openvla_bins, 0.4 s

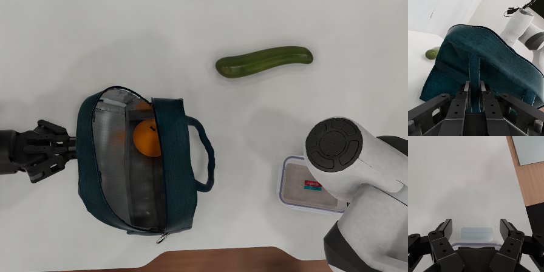R 275 95 941, 37 26 89, -16 96 -22, 70. L -207 19 921, 100 -6 5, 8 69 -72, 12. Camera 1010, 0 -22 -97

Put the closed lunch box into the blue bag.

129 128 129 128 128 128 208 128 128 128 128 128 128 0
